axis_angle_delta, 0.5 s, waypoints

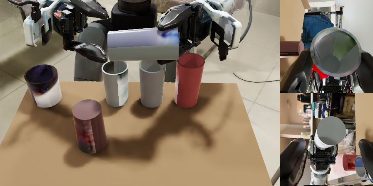R 350 -89 108, 69 72 -10, -1 -14 -99, 71. L 385 17 114, 71 -71 -4, -1 -6 100, 53. Camera 806 -57 374, -75 5 -66, 8 100 -1

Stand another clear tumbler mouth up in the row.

right position: 0.1 -2.2 -0.2; rotation: -1.00 -0.02 0.04 16.7; gripper: 7.2
left position: 1.8 2.1 5.7; rotation: 0.91 -0.34 -0.25 22.6; gripper: 1.3
